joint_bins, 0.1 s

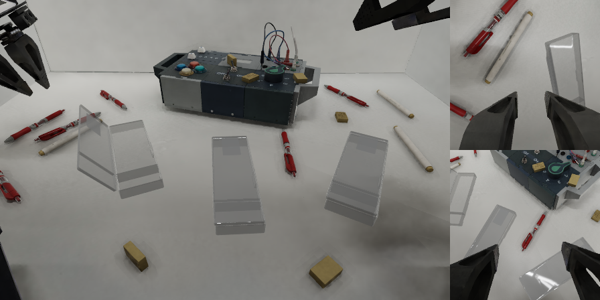R joints 30 -53 63 3 33 2, 212 -163 255, 60 41 -69, 49 -87 -9, 68. L joints 21 5 33 -27 54 31, 329 336 138, 14 -34 -93, 9 -93 35, 27. Camera -104 13 312, 81 0 -59, -1 -100 0

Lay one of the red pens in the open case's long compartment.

128 128 128 128 128 128 255 127 136 118 137 127 130 102
